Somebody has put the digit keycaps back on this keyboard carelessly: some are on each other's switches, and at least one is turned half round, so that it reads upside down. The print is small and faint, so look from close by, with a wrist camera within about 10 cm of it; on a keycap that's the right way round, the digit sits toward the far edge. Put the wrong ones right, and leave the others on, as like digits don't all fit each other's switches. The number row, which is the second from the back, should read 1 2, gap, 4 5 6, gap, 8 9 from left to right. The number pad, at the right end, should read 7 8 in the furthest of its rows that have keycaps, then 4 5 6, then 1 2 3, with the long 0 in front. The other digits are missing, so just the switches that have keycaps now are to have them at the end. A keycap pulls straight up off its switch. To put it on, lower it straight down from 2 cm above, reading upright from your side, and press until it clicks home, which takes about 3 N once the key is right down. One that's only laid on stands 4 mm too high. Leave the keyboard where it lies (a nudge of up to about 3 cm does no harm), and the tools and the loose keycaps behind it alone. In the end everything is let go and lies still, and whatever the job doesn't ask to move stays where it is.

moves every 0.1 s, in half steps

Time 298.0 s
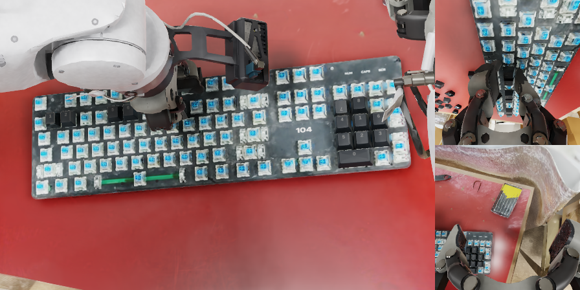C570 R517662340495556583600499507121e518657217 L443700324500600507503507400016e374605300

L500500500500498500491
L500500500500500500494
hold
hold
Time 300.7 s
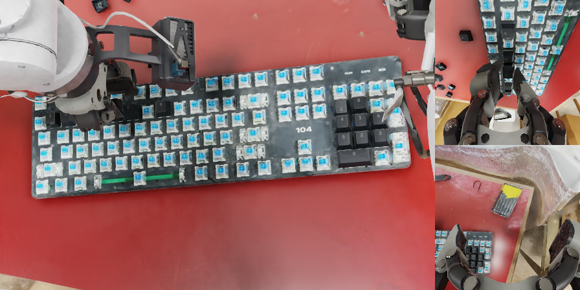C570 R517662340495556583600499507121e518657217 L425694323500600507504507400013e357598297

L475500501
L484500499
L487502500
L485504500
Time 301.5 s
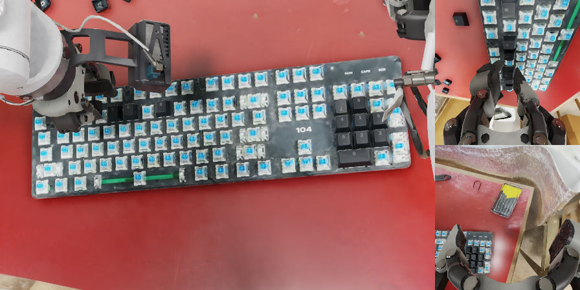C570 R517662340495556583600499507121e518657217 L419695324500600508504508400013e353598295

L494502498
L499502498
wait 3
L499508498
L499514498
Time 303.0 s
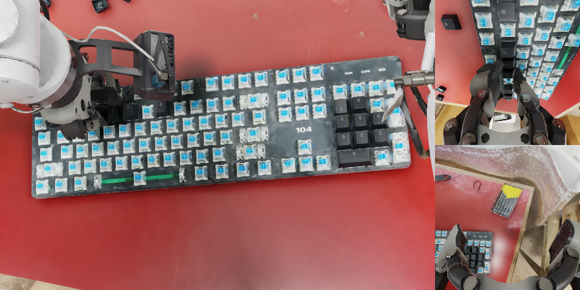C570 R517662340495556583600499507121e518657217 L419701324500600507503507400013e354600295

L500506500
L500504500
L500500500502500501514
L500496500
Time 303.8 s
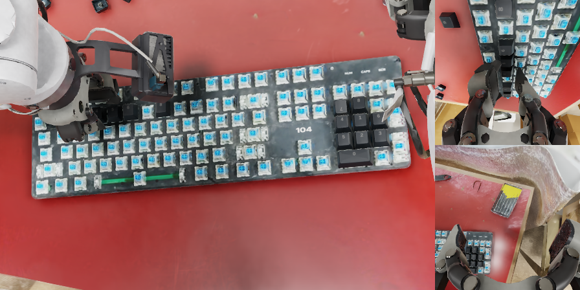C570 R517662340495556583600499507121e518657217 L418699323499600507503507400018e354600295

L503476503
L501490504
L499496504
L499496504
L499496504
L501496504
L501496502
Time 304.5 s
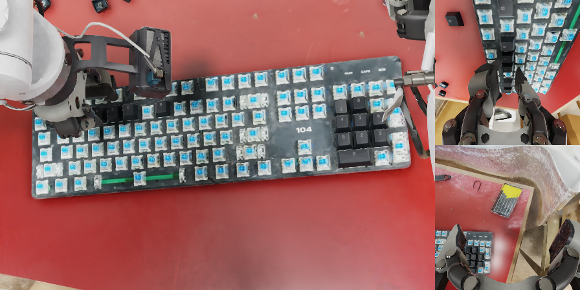C570 R517662340495556583600499507121e518657217 L419697323500600507503507400017e353598295

hold
hold
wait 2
L507494511
L516490524
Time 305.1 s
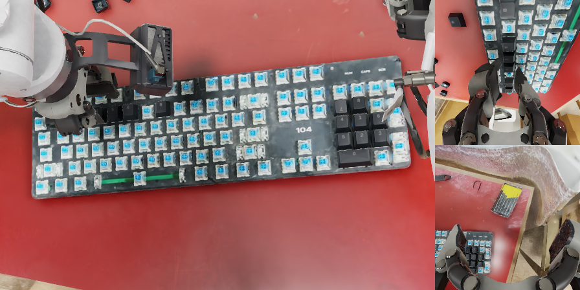C570 R517662340495556583600499507121e518657217 L420696324500600507503507400017e354598296

L531494545498500499500
L538500555494500500500
L529502544
L522506538
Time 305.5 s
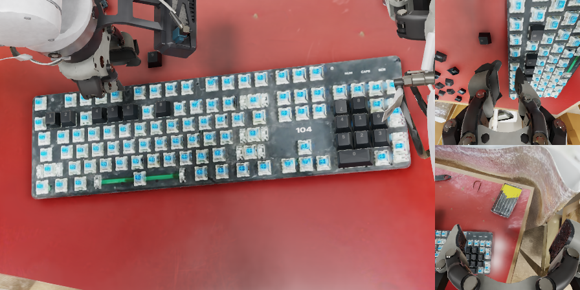C570 R517662340495556583600499507121e518657217 L426696333499600504503504400017e363599299

L521510533498498499500
L524510530
L518510522496500501500
L514510517
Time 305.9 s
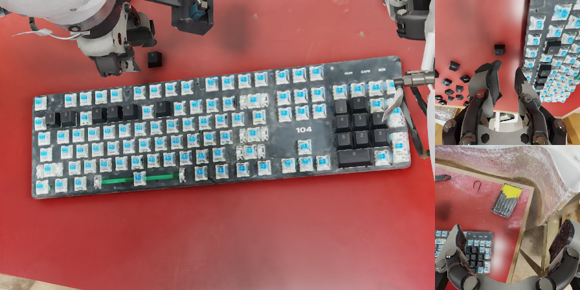C570 R517662340495556583600499507121e518657217 L430697339499600502503502400017e369601301

L511510514e517518499
L508512509e513518498
L508514507
L508512509
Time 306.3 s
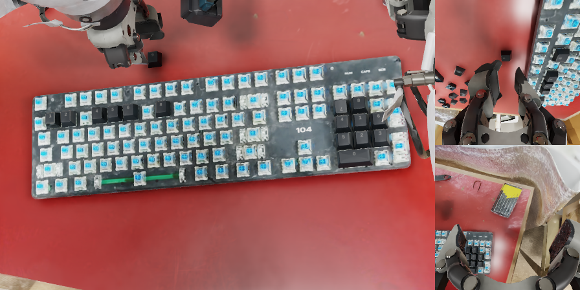C570 R517662340495556583600499507121e518657217 L431699342499600502503502400017e373603301

L506512508
L505510506
L504508501
L502504499
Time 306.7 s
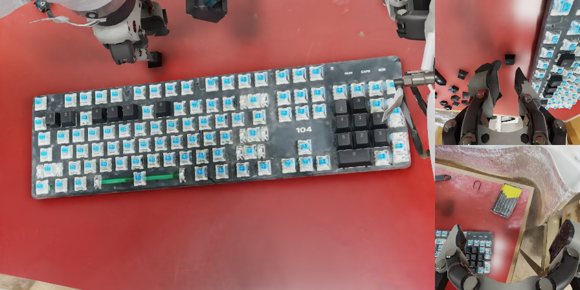C570 R517662340495556583600499507121e518657217 L432700343499600502503502400017e375604301

L501504498
L499504498
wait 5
L502510501498500499500
L502518499
L502520499
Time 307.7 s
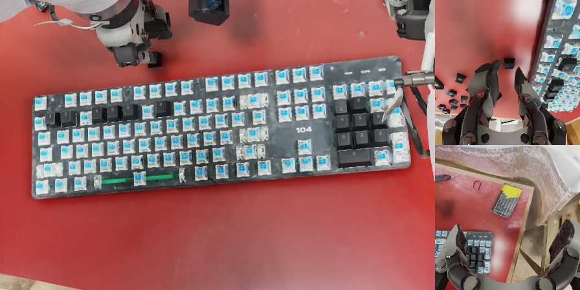C570 R517662340495556583600499507121e518657217 L433703343500600501503501400017e376605301

L502512499
L501510498
L500512500
L501516498
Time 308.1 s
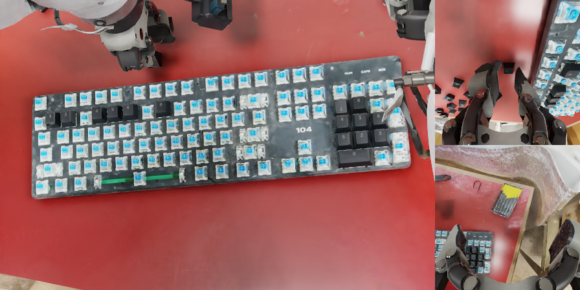C570 R517662340495556583600499507121e518657217 L433705343500600501503501400017e377606300

L501510498
L501506498
L499506502
L500504500
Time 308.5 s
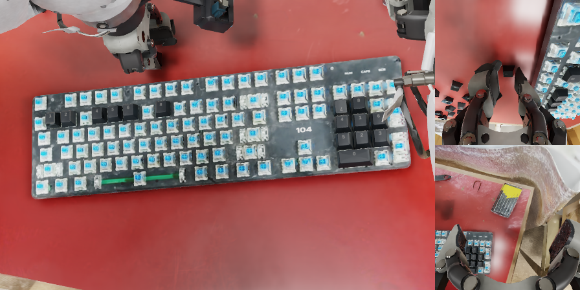C570 R517662340495556583600499507121e518657217 L433706342500600501503501400017e377607300

hold
L500500500500500500491
L500500500500500500491
L502500501500500500495
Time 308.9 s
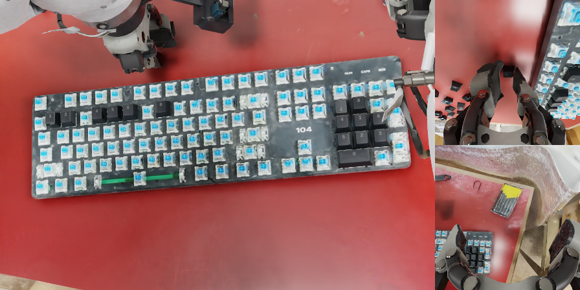C570 R517662340495556583600499507121e518657217 L433707342500600501503501400013e377607300

hold
hold
L500500500500500500505
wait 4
L500494500
L500486500
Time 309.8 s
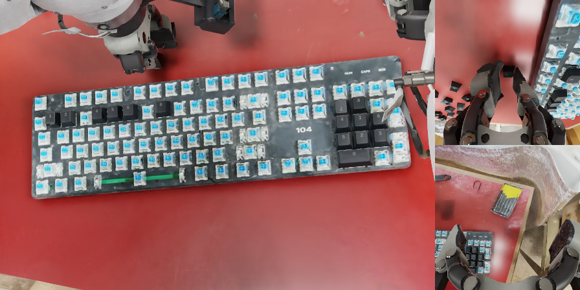C570 R517662340495556583600499507121e518657217 L433706342500600501503501400013e377607300

L499470502
L501458504
L510454488
L520456468504498499500
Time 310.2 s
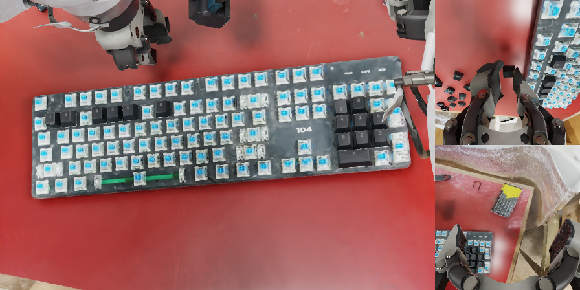C570 R517662340495556583600499507121e518657217 L433699340499600501504501400013e374604301

L528466454506500500500
L528476454
L525484459504502499500
L517486470
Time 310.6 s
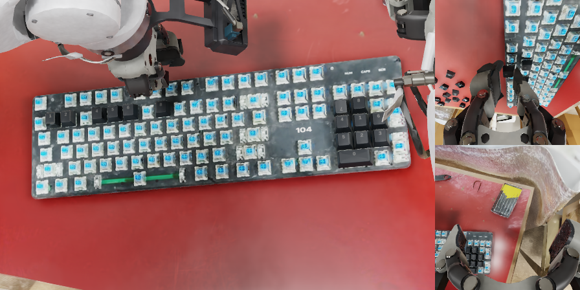C570 R517662340495556583600499507121e518657217 L439695331499600504504504400013e372602301

L514488475
L508492486502500499500
L508496488
L507500490
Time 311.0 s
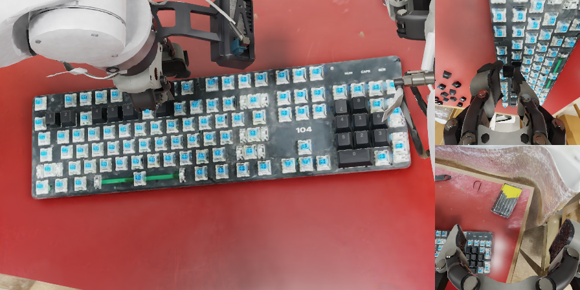C570 R517662340495556583600499507121e518657217 L441694327500600506504506400013e371602301

L508502488502500501500
L508504488
L508506486
L506506485502500501500e507490504
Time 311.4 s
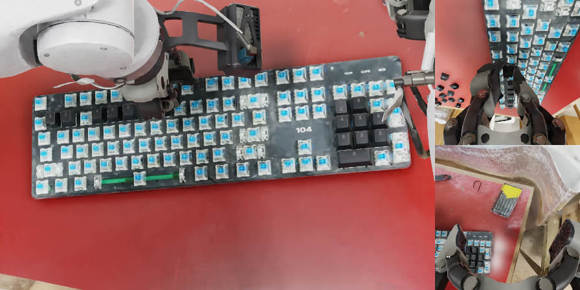C570 R517662340495556583600499507121e518657217 L442695325500600506504506400013e372603301

L503502489e507486506
hold
L501496504
hold
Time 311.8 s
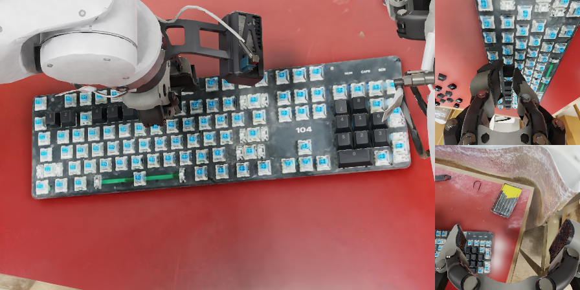C570 R517662340495556583600499507121e518657217 L442695324499600507504507400013e373601301

hold
L501504502
L501510502
L499514502
L500518500
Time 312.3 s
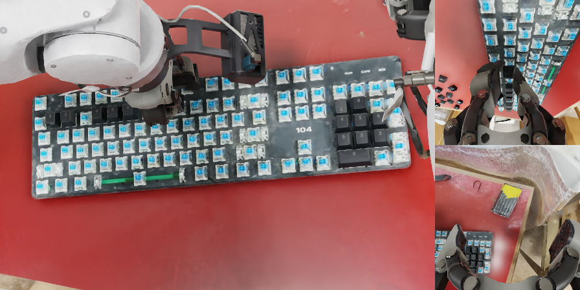C570 R517662340495556583600499507121e518657217 L443697325500600507504507400013e373602301

L500518500
L498518499
L498516499
L500514500
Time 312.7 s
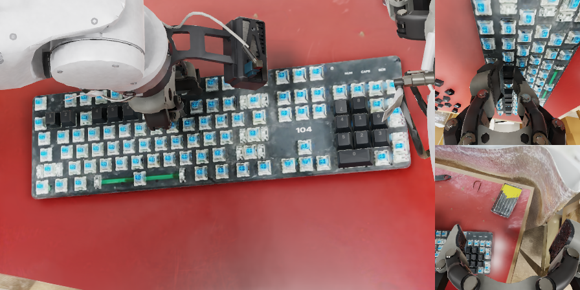C570 R517662340495556583600499507121e518657217 L442700324499600507504507400013e374603301

L501512502
L501510502
L501506502
hold
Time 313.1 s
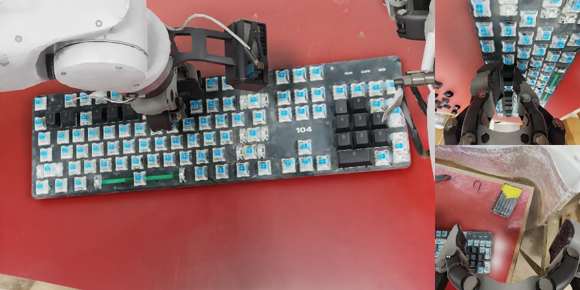C570 R517662340495556583600499507121e518657217 L442701324499600507504507400013e375604301

L500498500502500499514
L500496500502500499505
L500494500
L499490502
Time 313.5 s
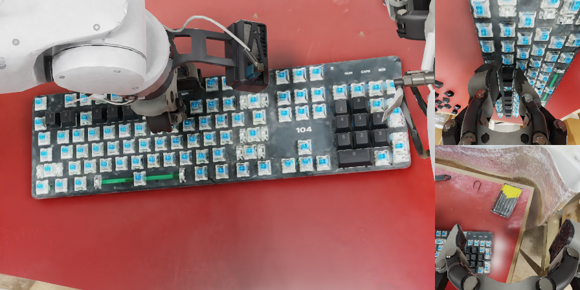C570 R517662340495556583600499507121e518657217 L443701324500600508503508400018e374603301

L498480501
L499472502
L501480502
L499492502
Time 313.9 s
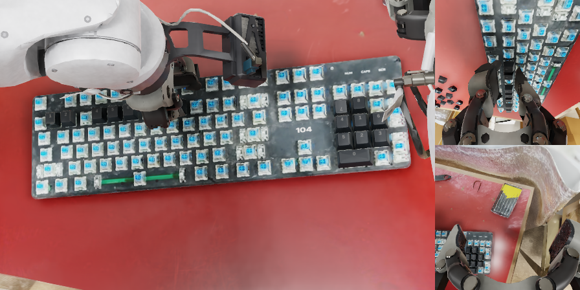C570 R517662340495556583600499507121e518657217 L443697324500600508503508400018e373602301

hold
hold
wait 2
L499500502499462498500
L500500500499422496500
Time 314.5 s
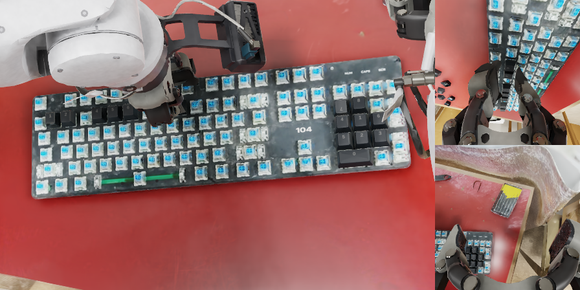C570 R517662340495556583600499507121e518657217 L443696325500600508515508402018e373602301

L499502496497412495500
L502504494498414493500
L501504496500414494500
L502504494498412493500
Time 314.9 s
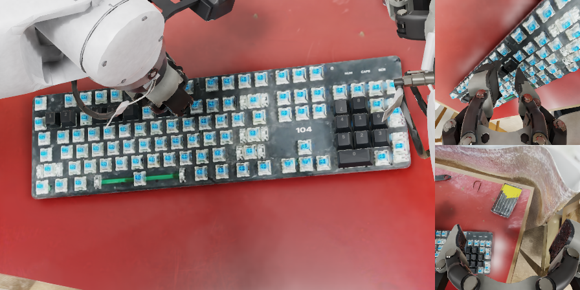C570 R517662340495556583600499507121e518657217 L442696325498600508579506440018e372609298

L525496493497444495500
L544492492497478497500
L565490492497484497500
L571496492496478499500
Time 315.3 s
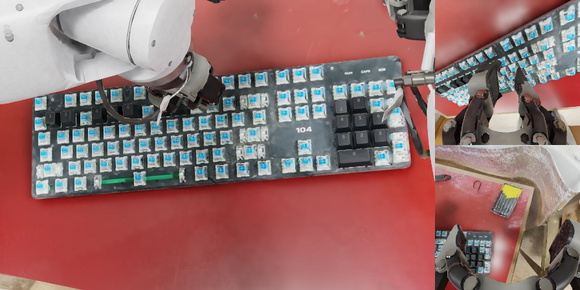C570 R517662340495556583600499507121e518657217 L451695325498600506592504460018e378612298

L576498491496478499500
L550500492496486499500
L550502492496486499500
L562504494496480501500
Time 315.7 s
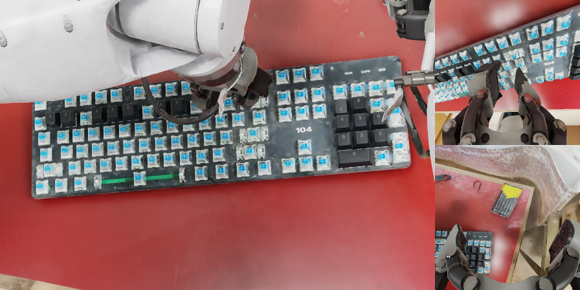C570 R517662340495556583600499507121e518657217 L463694324498600503596503472018e390615297

L576502489496478499500
L553502491496484499500e559566451
L558510482490478497500e570554446
L567512485492476498500
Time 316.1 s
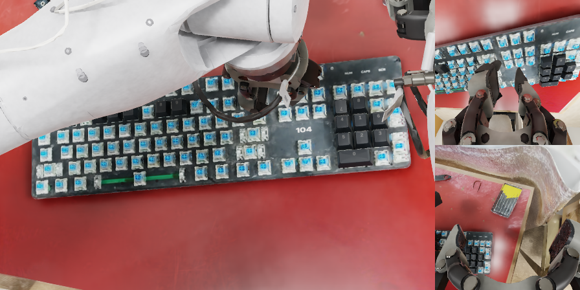C570 R517662340495556583600499507121e518657217 L475695324497600502599503485018e404624289

L565510484493480496500
L553508484492484498500
L528506492496490499500
L525506493498492499500
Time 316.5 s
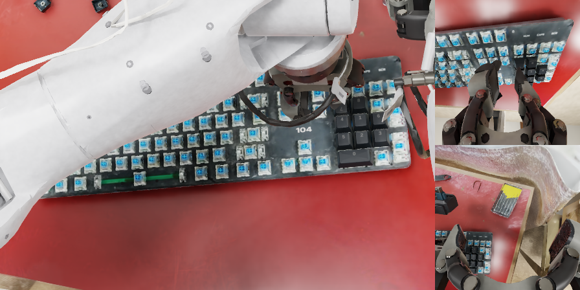C570 R517662340495556583600499507121e518657217 L484696322498600499600502495018e416624282

L522512496498492499500
L526510491496494499500
L519508493498494501500
L513504498
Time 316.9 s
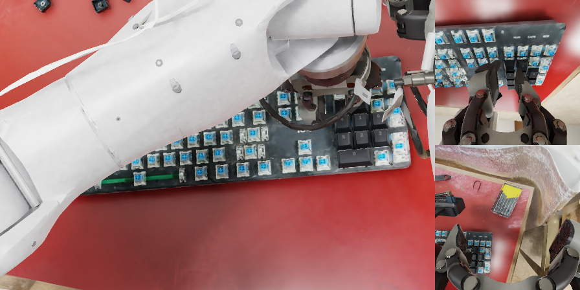C570 R517662340495556583600499507121e518657217 L488697321498600498600502500018e422623280

L506506500
L499514502
L500516500
L501514496
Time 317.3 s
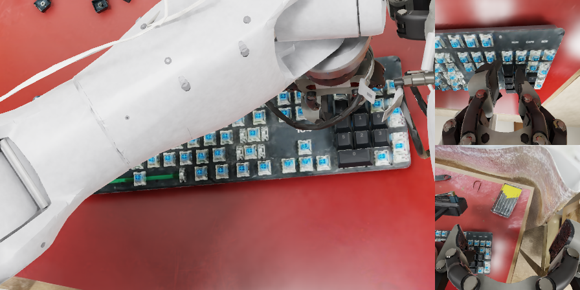C570 R517662340495556583600499507121e518657217 L488699322498600498600502500018e424622279

L501512496
L501508496
L501504496e496498507
L501502496e494498507
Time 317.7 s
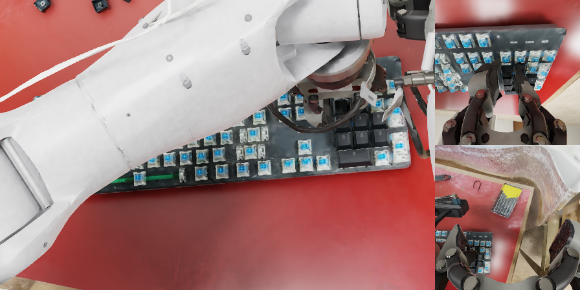C570 R517662340495556583600499507121e518657217 L489700322499600498600501500017e424621279

hold
hold
hold
hold
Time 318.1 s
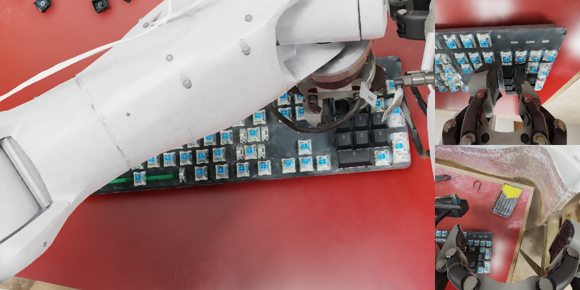C570 R517662340495556583600499507121e518657217 L489700321498600498600502500017e424621279

hold
hold
hold
hold
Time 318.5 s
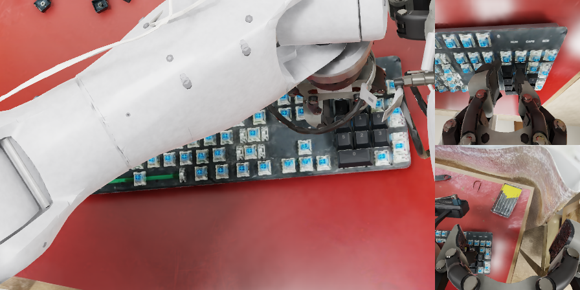C570 R517662340495556583600499507121e518657217 L489700321498600498600502500017e424621280

L498500501
L496500501
L496500499498500499490
L499502498498500499490
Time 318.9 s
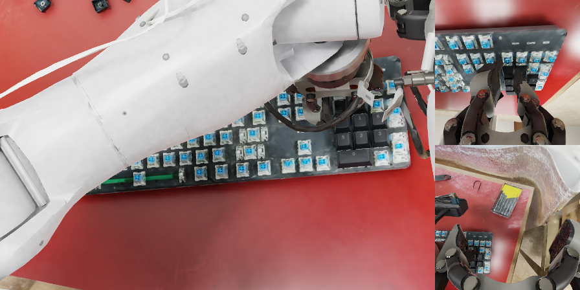C570 R517662340495556583600499507121e518657217 L488700322498600498600502500013e424622280

L499502498500500500495
hold
hold
hold
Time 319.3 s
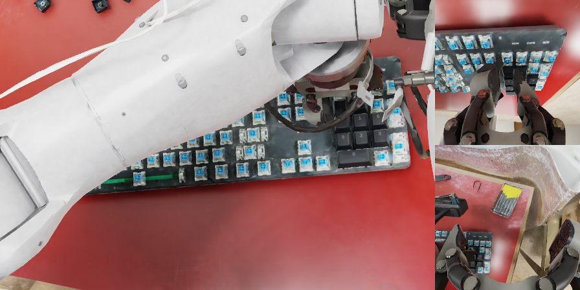C570 R517662340495556583600499507121e518657217 L488700322499600498600501500012e423622280

L501498498
L500496500
L500488500
L500482500
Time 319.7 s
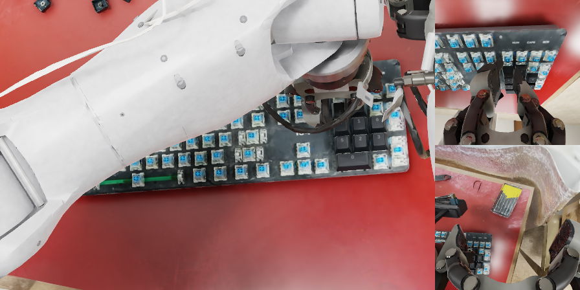C570 R517662340495556583600499507121e518657217 L488699321498600497600502500012e423622280

L501478502
L502476501
L502484499
L505494497
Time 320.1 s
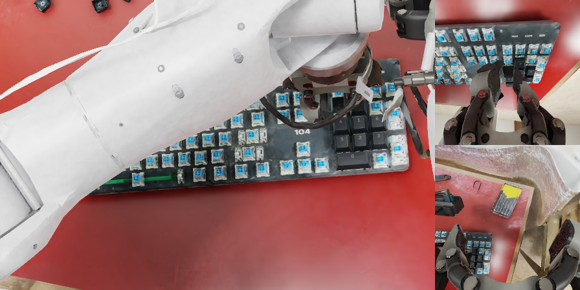C570 R517662340495556583600499507121e518657217 L488695321498600498600502500012e422623279

hold
hold
hold
L477500501501516498490
L454500499501532498490
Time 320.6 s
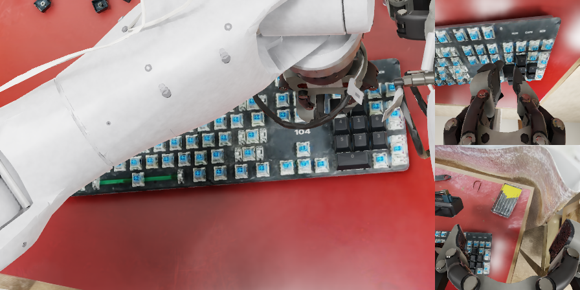C570 R517662340495556583600499507121e518657217 L486695320500600497600500492012e418624281

L439504503502538501504
L439500507504538501500
L465498506502522501490
L488498505502552501490
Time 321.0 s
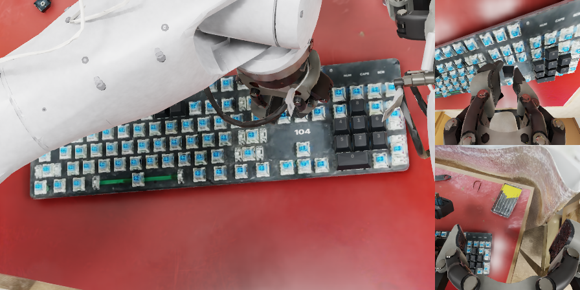C570 R517662340495556583600499507121e518657217 L476696320499600497594500466012e406625287

L502496501501592498504e494470525
L501498504502602499500e493464529
L492498512504602499490
L496498507502600499490
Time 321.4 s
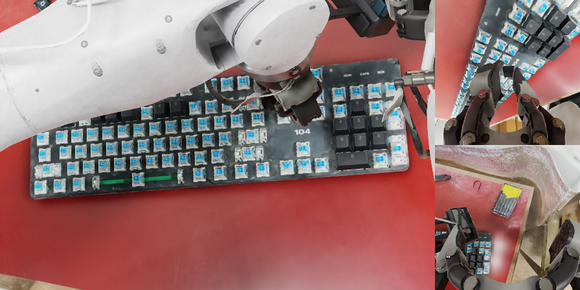C570 R517662340495556583600499507121e518657217 L477695320500600498544498410012e405620291

L496498505502600499504
L498500506502602499500
L498500506501602498490e502458521
L498498506501602498490e503454524
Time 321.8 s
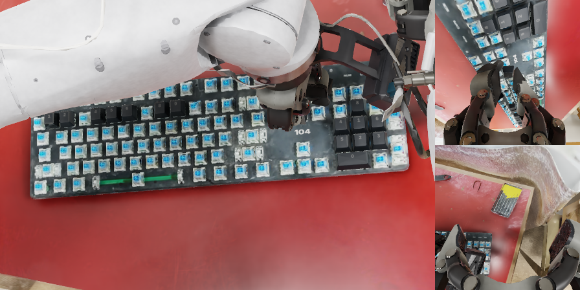C570 R517662340495556583600499507121e518657217 L477696319501600497478498403012e405615294

L493496510504602499504
L494498507504600499500
L497498503502600499490
L483496514505616504490e574344510
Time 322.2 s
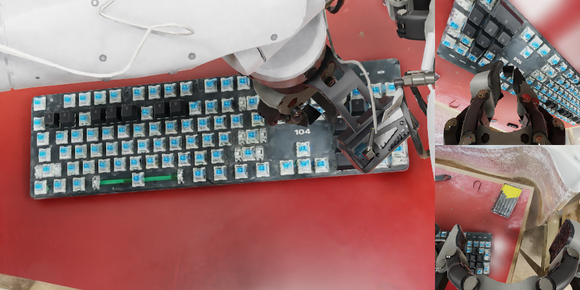C570 R517662340495556583600499507121e518657217 L480696318506600498421504439012e409601298

L470496516507636506504e575368495
L477498514511616514500e572402484
L483496509515592519490e568430476
L489496507517564522490e559456476
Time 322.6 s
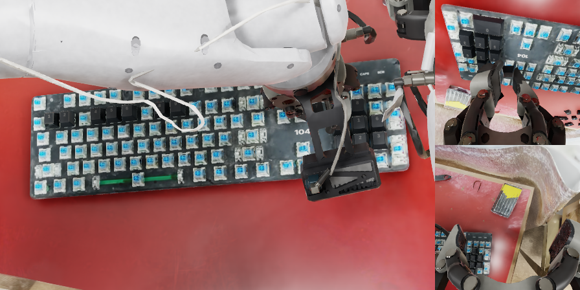C570 R517662340495556583600499507121e518657217 L481696319503600503401504487012e419588297

L498496512513524512504
L510498507508506502500
L515498506508504500490
L518500501508504500490
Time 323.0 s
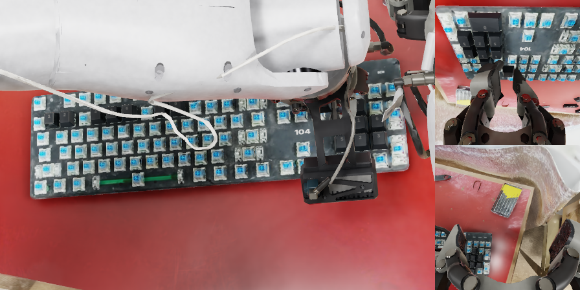C570 R517662340495556583600499507121e518657217 L483696321501600510400501495012e423587294

L516502501508504500504
L515502500506504500500
L513500500506504502490
L512500502506504502490
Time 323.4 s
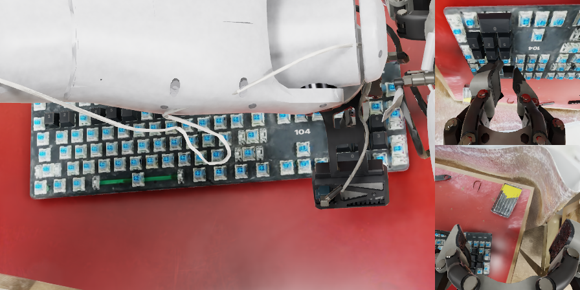C570 R517662340495556583600499507121e518657217 L487696321501599514400501498012e425588293

L506500500504502501504
hold
L498500499500500500490
hold
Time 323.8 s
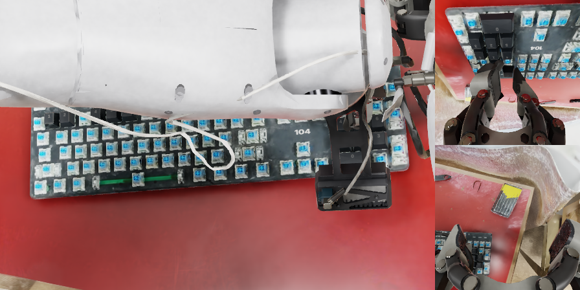C570 R517662340495556583600499507121e518657217 L487696321501599515400501499012e426588293

L500500500500500500504
hold
L500500500500500500490
L500504500
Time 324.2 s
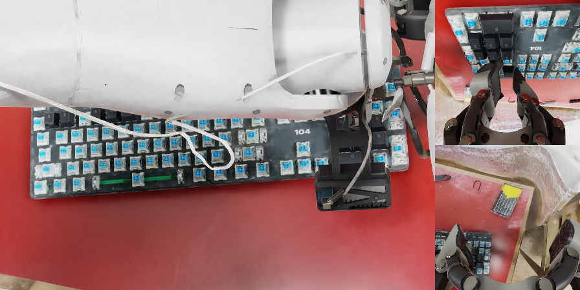C570 R517662340495556583600499507121e518657217 L487696321501599515400501499012e426588293

L502508499500500500504
L502514499
L501516498500500500490
L498516501
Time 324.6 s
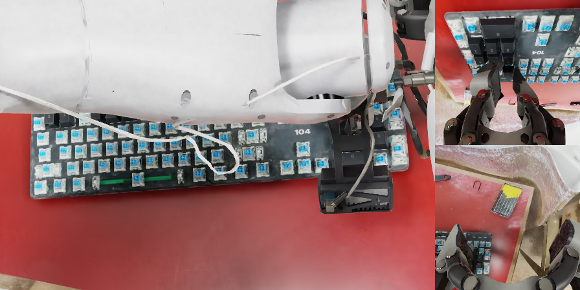C570 R517662340495556583600499507121e518657217 L487698320501599515400501499012e427590292

L499516504500500500504
L499516504
L499514504500500500490
L499510502
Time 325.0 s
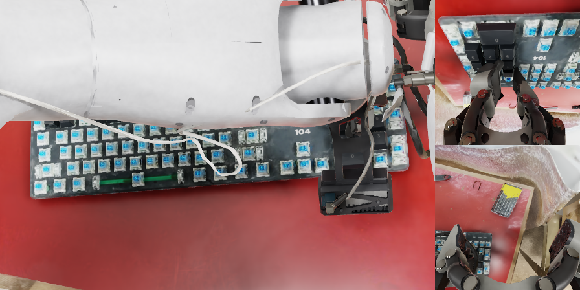C570 R517662340495556583600499507121e518657217 L487701320501599515400501499012e427593291

L499508502502500501504
L499506502
L499506502500500500490
L499502502500500500514
